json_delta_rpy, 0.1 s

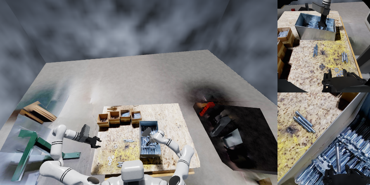R 384 -124 41, 18 18 -97, 71 -70 0, 38. L 312 299 227, 3 -62 -78, -100 -5 0, 39. Camera -56 -18 1224, 69 -1 -72, -1 -100 0

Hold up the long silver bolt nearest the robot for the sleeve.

{"right": {"grip": 0.64}, "left": {"grip": 0.65}}
